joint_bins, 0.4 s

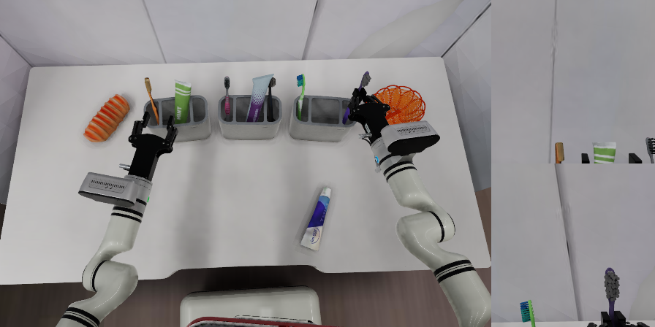R joints 7 107 -108 -72 -149 5 188, 532 -245 178, 95 20 -23, 17 -98 -13, 8. L joints 7 -114 119 76 147 -25 -167, 465 199 189, 98 -21 -8, -20 -98 3, 48. Camera 151 21 877, 30 -1 -95, -2 -100 1

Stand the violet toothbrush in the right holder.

142 133 110 180 128 170 138 0 128 128 128 128 128 128 128 204
